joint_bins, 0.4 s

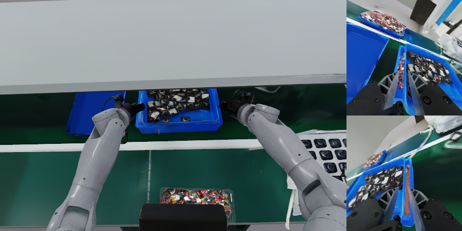R joints -47 -53 39 -67 89 26 -9, 644 -172 124, 73 37 -57, 8 -88 -47, 20. L joints 67 -69 -74 -85 -66 40 31, 616 192 142, 79 -14 -60, 12 -92 37, 20. Camera -17 1 939, 59 4 -80, 2 -100 -3

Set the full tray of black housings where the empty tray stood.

129 123 128 133 128 126 128 59 123 130 133 134 130 129 119 57
